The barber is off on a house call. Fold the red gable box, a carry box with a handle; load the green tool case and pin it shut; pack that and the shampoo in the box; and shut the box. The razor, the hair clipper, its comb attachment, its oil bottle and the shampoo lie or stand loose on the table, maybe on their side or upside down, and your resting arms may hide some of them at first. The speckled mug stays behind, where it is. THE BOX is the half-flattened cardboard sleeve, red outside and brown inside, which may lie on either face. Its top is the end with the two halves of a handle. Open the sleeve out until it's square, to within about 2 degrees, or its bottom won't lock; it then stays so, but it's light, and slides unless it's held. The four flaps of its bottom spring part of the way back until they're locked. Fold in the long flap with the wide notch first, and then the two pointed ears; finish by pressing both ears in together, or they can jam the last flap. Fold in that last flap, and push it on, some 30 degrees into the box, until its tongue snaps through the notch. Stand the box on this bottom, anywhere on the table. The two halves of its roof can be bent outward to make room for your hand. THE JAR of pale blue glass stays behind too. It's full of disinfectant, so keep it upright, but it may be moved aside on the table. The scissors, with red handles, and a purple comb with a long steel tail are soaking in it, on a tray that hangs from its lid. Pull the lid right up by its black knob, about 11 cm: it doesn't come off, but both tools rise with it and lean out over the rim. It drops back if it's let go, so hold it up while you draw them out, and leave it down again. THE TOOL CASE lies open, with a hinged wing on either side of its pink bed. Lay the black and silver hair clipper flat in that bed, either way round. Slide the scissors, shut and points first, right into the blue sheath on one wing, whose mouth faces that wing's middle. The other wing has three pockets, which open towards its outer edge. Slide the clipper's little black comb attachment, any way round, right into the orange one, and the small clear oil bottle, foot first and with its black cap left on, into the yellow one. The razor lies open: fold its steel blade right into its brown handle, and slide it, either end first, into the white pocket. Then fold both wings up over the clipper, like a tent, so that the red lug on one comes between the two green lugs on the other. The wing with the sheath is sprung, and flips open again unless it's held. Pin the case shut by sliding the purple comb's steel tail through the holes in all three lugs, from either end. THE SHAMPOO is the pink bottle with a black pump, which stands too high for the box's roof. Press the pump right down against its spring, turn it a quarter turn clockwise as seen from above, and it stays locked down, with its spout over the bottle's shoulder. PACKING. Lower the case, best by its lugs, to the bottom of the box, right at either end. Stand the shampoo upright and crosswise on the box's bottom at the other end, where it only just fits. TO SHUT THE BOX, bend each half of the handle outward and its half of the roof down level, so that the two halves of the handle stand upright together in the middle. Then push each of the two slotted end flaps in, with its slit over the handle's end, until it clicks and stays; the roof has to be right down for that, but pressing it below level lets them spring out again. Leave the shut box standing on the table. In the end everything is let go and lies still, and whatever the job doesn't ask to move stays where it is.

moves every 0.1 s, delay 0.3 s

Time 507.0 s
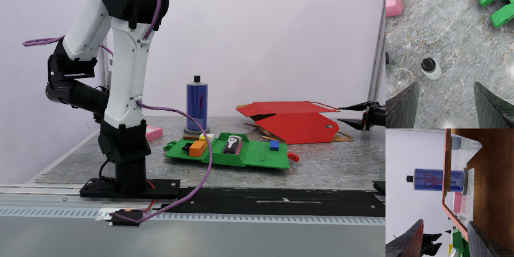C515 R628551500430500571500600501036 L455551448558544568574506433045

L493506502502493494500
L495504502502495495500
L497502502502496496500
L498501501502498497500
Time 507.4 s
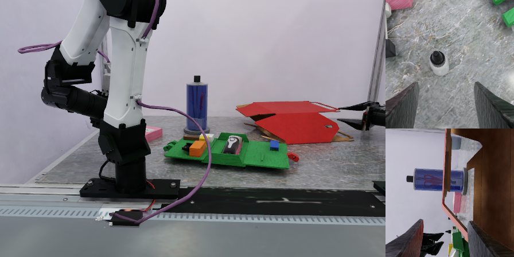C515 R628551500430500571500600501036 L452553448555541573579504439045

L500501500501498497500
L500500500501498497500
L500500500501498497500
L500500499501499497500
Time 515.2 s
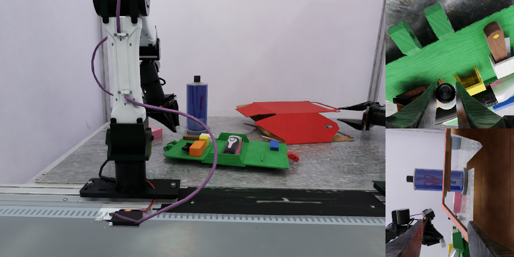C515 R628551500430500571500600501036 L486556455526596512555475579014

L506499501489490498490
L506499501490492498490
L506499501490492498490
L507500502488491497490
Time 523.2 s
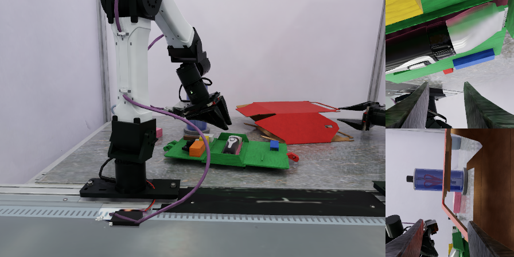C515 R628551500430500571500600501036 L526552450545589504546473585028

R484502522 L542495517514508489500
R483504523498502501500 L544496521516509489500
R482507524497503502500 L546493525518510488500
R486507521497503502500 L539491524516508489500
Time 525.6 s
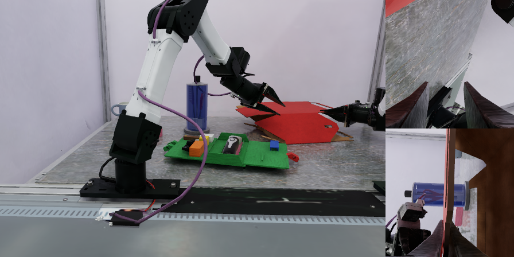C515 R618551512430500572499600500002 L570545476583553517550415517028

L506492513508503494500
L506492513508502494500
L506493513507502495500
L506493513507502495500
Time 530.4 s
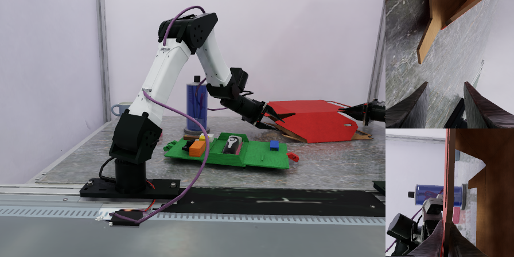C515 R636551515429500571500600501002 L572560480587547517546412509028

L502518501
L501519501
L501519501
L501517501
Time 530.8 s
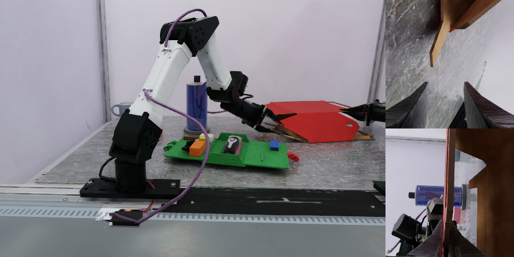C515 R637551515430500571500600500002 L572562480587546518546411508028

L501514501
L501512501
L501510501
L501511501
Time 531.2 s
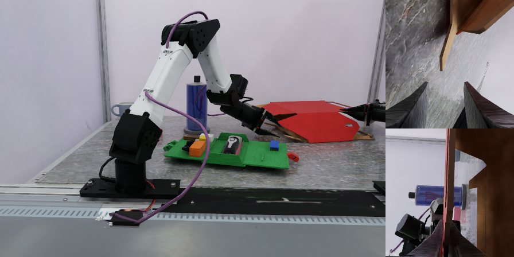C515 R637551515430500571500600500002 L572564481587546518546411508028

L501511500
L501510500
L501506500
hold
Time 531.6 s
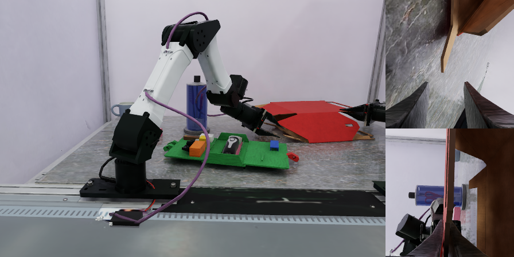C515 R637551515430500571500600500002 L572566481587546518545411508028

L501497500
L501497500
L500498499
L500498500
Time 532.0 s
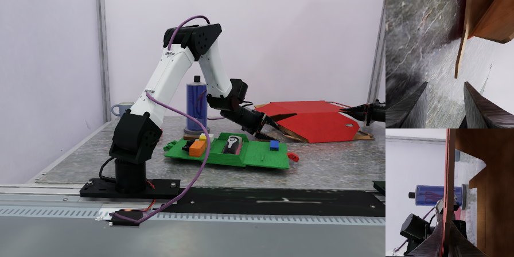C515 R637551515430500571500600500002 L572568481587546518546411508028

hold
hold
hold
hold
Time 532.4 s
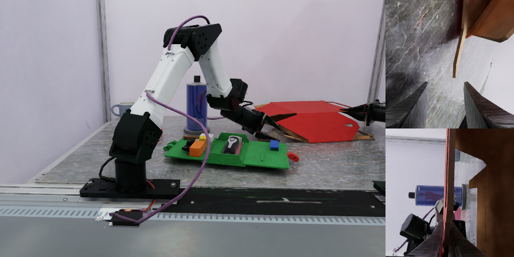C515 R637551515430500571500600500002 L572567481587546517545411507028

L505500502
L511502503
L516503504
L518504507
L517503505
L517501503
L515500504
L515499505
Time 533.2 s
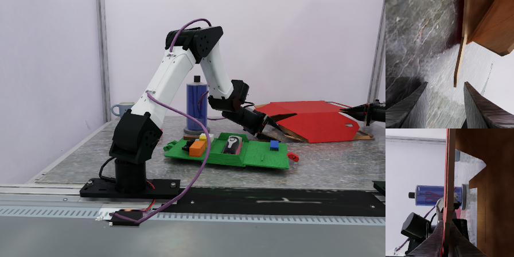C515 R637551515430500571500600500002 L575569482588545517545411506028

L514500505499497501500
L511501503498497501500
L509502502498497501500
L507501502498498501472
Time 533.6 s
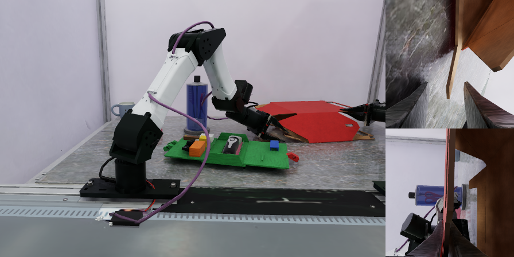C515 R637551515430500571500600500002 L578568482588544517544410505028

L507500503498498501472
L507499503498498501483
L507500502
L506501502499498502500
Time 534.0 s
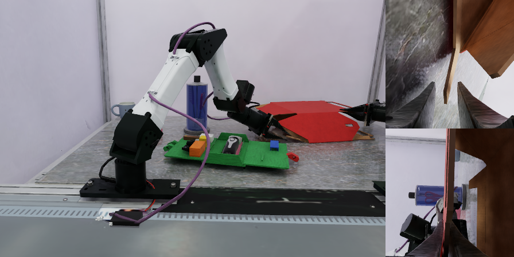C515 R637551515430500571500600500002 L579568482588544517544410506005

L506501502499498502500
L506502501499498503497
L506502501499498503497
L505502501499498503497
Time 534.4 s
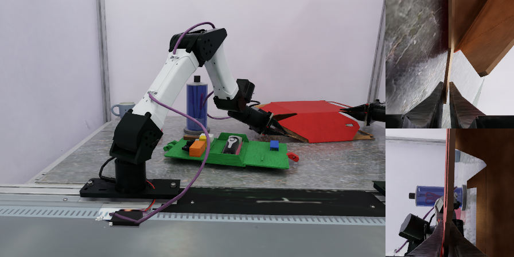C515 R637551515430500571500600500002 L579567483589543517543410506004

L505503501499498503497
L505503501499498503497
L505503500499498502498
L503505500499498502498
L502506499498498503498
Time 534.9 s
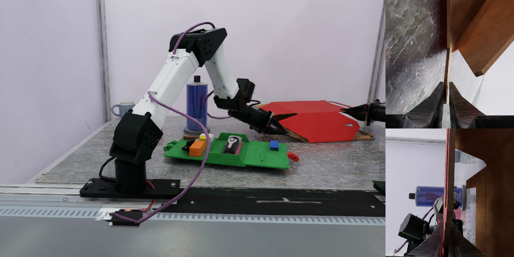C515 R637551515430500571500600500002 L580566483589543516543410506003

L502506499498498503498
L501506499498498502498
L501507499499498502498
L500507499499498502498
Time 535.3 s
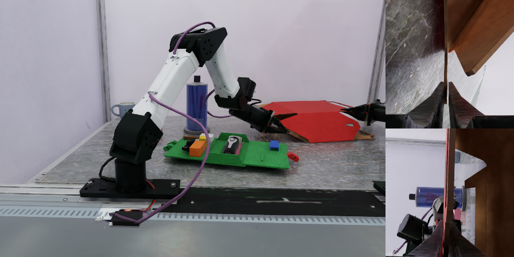C515 R638551515430500572500600500002 L580566483589543517543410506003

L500507499499498502498
R500495495 L500507499499498502498
R501490489 L500507499499498502498
R502486484 L500507499499498502498
R502481479 L500507499499498502498
R500476476501499496499 L500507500498498502498
R499472475502498493499 L498507502498497502499
R499472474502497489499 L496507504498497502499
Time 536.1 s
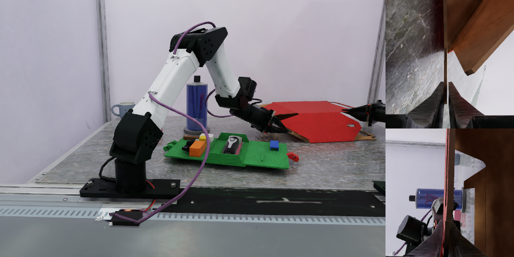C515 R639551514432500573499600499002 L581565483589543516543410505002

R499474474502496487499 L494507505498497502499
R499479472502495486499 L494507505498497502499
R501482469502496486499 L494507505498497502499
R502484466502496486499 L495507504499497502499
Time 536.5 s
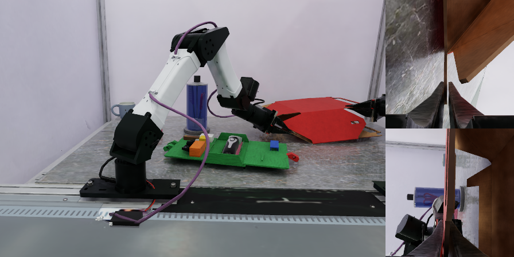C515 R639545509433505574508600501002 L582565481589543515543410504002

R502486464502496486499 L496507503498498502499
R500488465502496487499 L496507503498498502499
R499490467502496489499 L496506502499498502499
R498492470501496491499 L496506502499498502499
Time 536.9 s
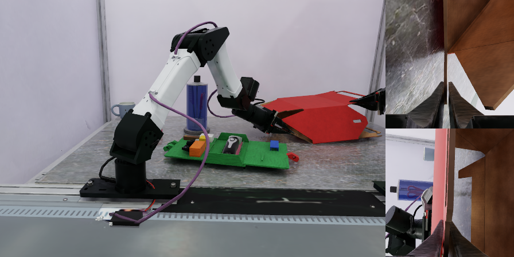C515 R640540504434514574523597503002 L582565481589543516543410505002

R496494475501496494499 L496506502499498502499
R495495477500496497499 L496506502499498502499
R494495478500496498499 L496506502499498502499
R493494477500496498499 L496506502
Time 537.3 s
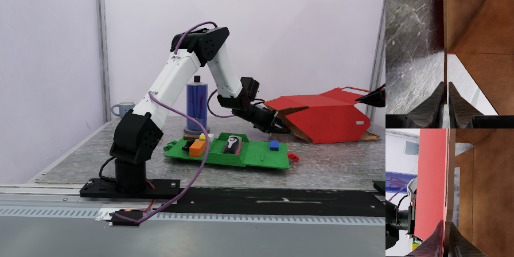C515 R641539499436520574533594504002 L582565481589543516543410505002

R494495476500497498499 L496506502
R494496475500497499499 L496506502
R493497478500497500499 L496506502
R493498482500497500499 L496506502
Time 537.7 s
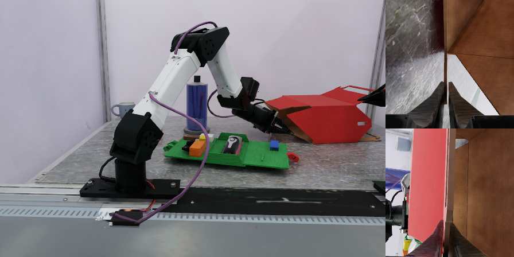C515 R642538496436522574538592505002 L582566481589543516543410505002

R493498484499497501499 L497506502
R493499485499497501499 L497505502
R492499486499497501499 L497506502
R492499486499497502499 L497506502
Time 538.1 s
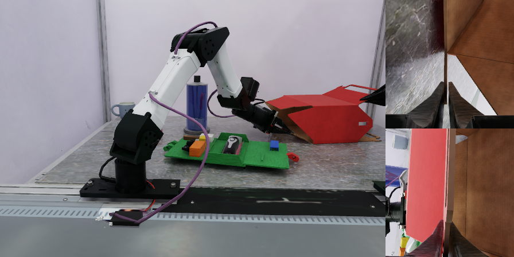C515 R642537494437523574539592505002 L582566481589543516543410505002

R492499487499497502499 L497506502
R494500490499497502499 L497505502
R494500493499497502499 L497505502
R494500494499497503499 L497506502
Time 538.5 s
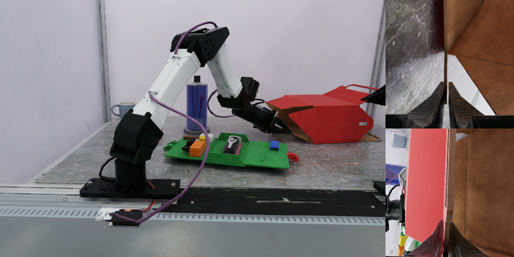C515 R642537492437524574540591505002 L582566481589543516543410505002

R494501496499498503499 L497506501
R494501496499498503499 L497505502
R494501497499498503499 L497506502
R494501498499498502499 L497505502
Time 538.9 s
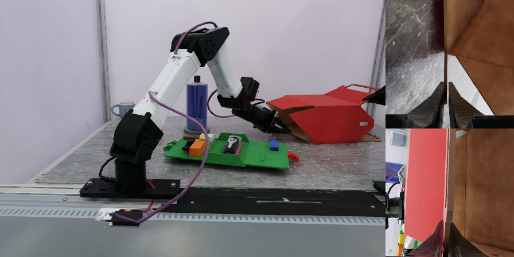C515 R642537492437524574541591505002 L582566481589543516543410505002

R494501499 L497505502
R494501499499498502499 L497506501
R494501496499498502499 L497505502
R495501493499498502499 L497505502
R495501493499498502499 L497506502
R495501491499498502499 L497506502
R495501491 L497505502
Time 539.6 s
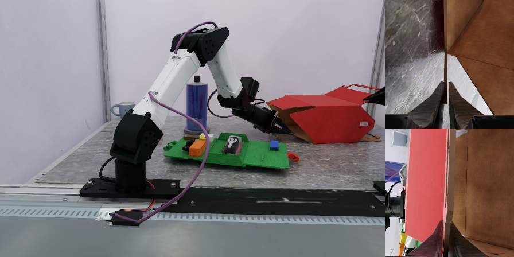C515 R642537491437524574540591505002 L582566481589543516543410505002

R495502492 L497505501
R495501495 L497506502
R494501497 L497505502
R494501498 L497506501
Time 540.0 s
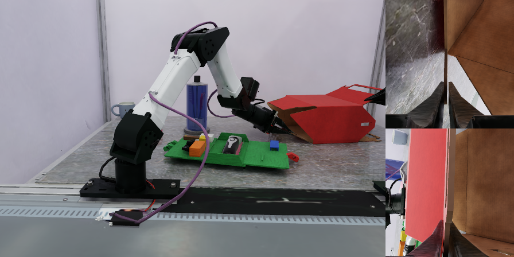C515 R643537489437524574540591505002 L582566481589543516543410505002

R494501498 L497505502
R494502498 L497506502
R494501499 L497506502
R494502499 L497505502
R494501499 L497505502
R494501499 L497505502
R494501499 L497506501
R494501499 L497505502499498502514
R494501499 L497505501499498502513
R494501499 L497504501499499501511
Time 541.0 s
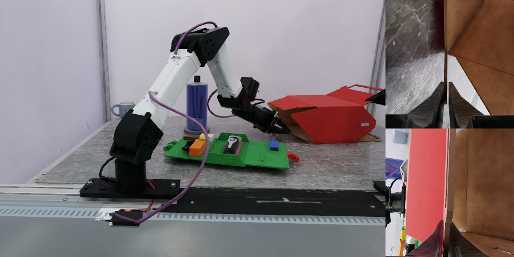C515 R643537488437524574540591505002 L582566481589543516543410505002

R497501502 L504488494501505495500
R500500505 L506486493503507495500
R502500505 L506486492503507495500
R504500505 L512484490503507495500
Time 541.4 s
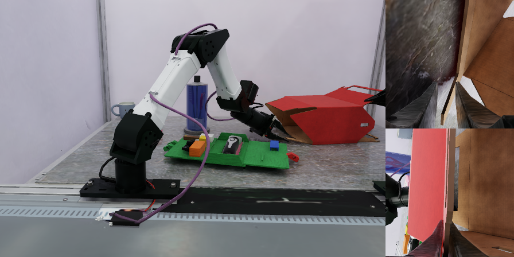C515 R641537486434522572537593506002 L580571484584550521548413512014

R505500505 L518481487503507495500
R505500504 L522476489503506495500
R505500504 L523469492503505495500
R505500504 L517464492503506495500
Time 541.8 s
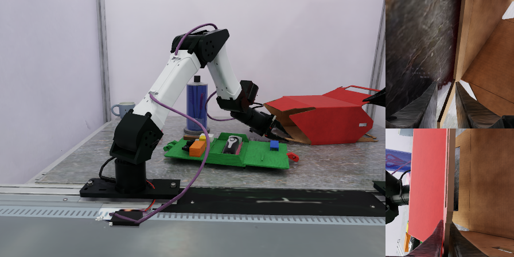C515 R640537487433522571537593506002 L580571484584550521548413512014

R504500504 L509458493503506495500
R504500503 L500453494504506494500
R503500502 L494448494504506494500
R503500502 L498444500505505493486
R503500501 L501442509506503492486
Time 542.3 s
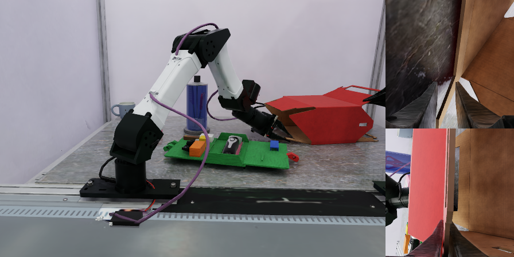C515 R640537487434522572538593505002 L581571483583552520550415513014

R502500501 L506443515507502491492
R502500501 L505448520505501493500
L503451525504499494500
L502450529505497494500
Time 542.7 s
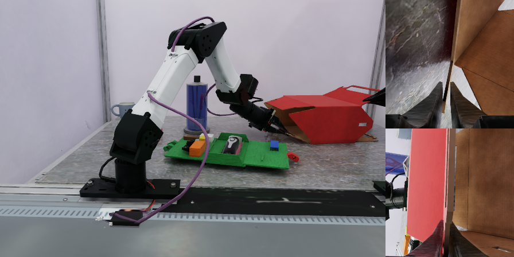C515 R640537487435523572538593505002 L579565483584551519550414513004

L499445526505497493500
R498500498 L498439520506497492498
R498500498 L500433516506498492498
R498500498 L501425513507499492498
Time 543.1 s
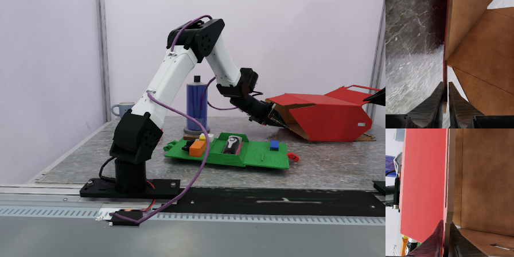C515 R641537488436524573539592505002 L579561486583552519551415513003

R498500498 L502427513507499491498
R498500498 L505421513508499490498
R498500498 L508426512508499490498
R498500498 L509430512508500489498
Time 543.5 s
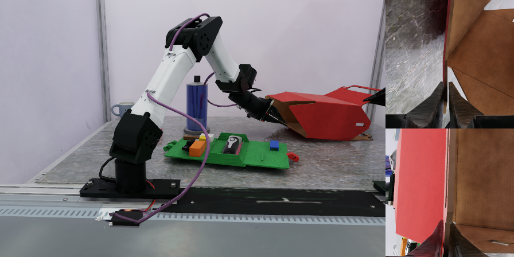C515 R641537488436524573539592504002 L577558487581555519553416516003

R498500498 L512422511509500488498
R498499498 L513423511509500487498
R498499498 L512424511510500487498
R498499498 L513426510510500487498
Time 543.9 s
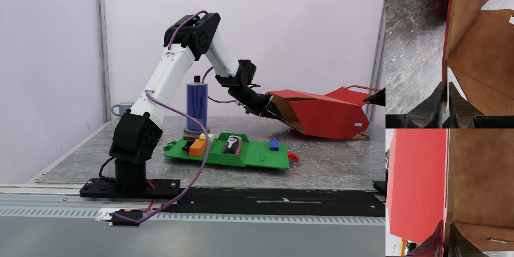C515 R641537488436524573539592505002 L576556488580557519554418517003

R499499498 L513427510511501486498
R499499498 L513427510511501486498
R498499499 L513427510511501486498
R498499499 L513430509511501486498
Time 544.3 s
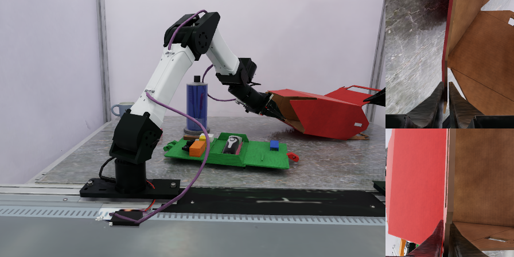C515 R641537488436524573540592505002 L576555488579558519555419518003

R497500499 L517428508510501486498
R495501499 L523431505509502488498
R492502499497499503499 L524447501508503490498
R488503498496498504499 L523466494506505492497
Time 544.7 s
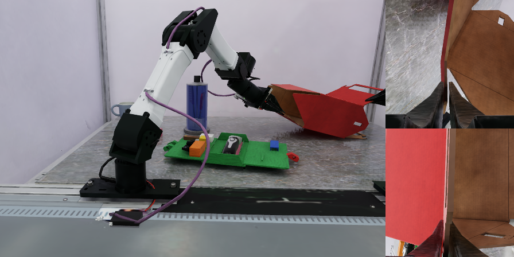C515 R643537488436523574540591507002 L575549491580556522553417518003

R484503498494497505499 L520484489504505494497
R482504497493497506499 L520493487503506496497
R481504497493497506499 L520496487503506496497
R481504497493497507499 L519496487503506496497
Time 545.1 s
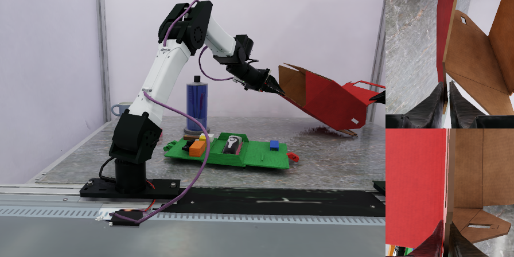C515 R646536488439522576544589510002 L576534496582550527547413515004

R481504497493497507499 L520496487503506496497
R482504497493497506499 L519496487503506496497
R481504497493497506499 L518505486503506496497
R481504497493497506499 L517513484503506496497
R481504497493497507499 L516521483503506496497
R481504497493497507499 L515528481503506496497
R481504497492497507499 L514534480503506497497
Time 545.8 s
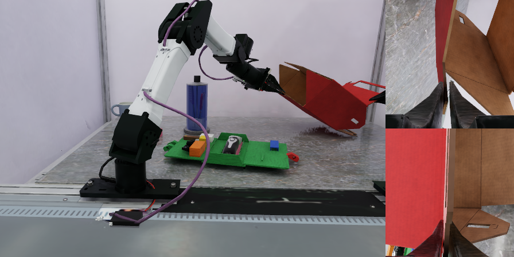C515 R646536488439522576545589510002 L576534496582550527547413515004

R481504497492497507499 L514537478502506498497
R481504497492497507499 L514539477502507498497
R482503498493497506499 L514541476502507499497
R484503498493498506499 L515543476502508499497
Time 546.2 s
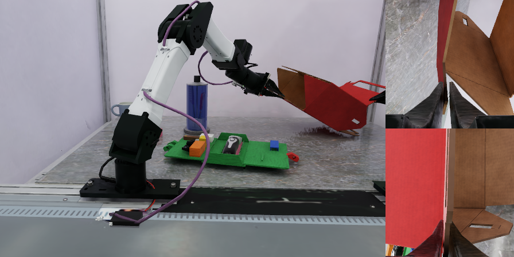C515 R646536488439522576545589510002 L576538495583547529545412515004

R486503498493498505499 L517545475503508499497
R487503499494499505499 L518548474503508500497
R488503499494499505499 L519554472502508500497
R488503499494499505499 L521556472501509501497
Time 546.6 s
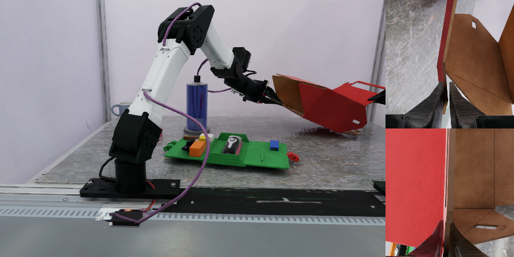C515 R645536488437522575543590510002 L575544494584546530543411515004

R489504499494499504499 L522558471500509501497
R490504500494499504499 L521556470500509502497
R490504500494500504499 L519551469500509502497
R491504500495500503499 L519547469500509502497
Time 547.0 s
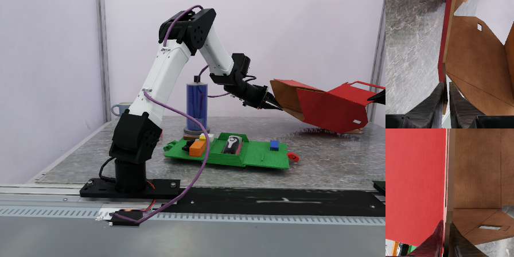C515 R644536488436521574542590510002 L576548494584544531542410514004

R493504501495500502499 L518541471500509501497
R495505501496501501499 L518539471500510501497
R496505501496501501499 L518539470500510501497
R496505501496501501499 L518538470500510501497
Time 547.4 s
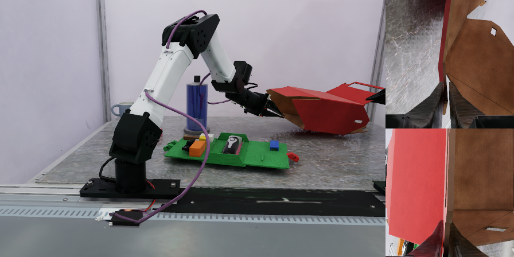C515 R643536487435521573540591509002 L577555493583546532543411515004

R497505501497501501499 L518539470500510501497
R497505501497501500499 L518540469500510501497
R498505501497501500499 L518538469500510500497
R498505501 L517536470501510500497
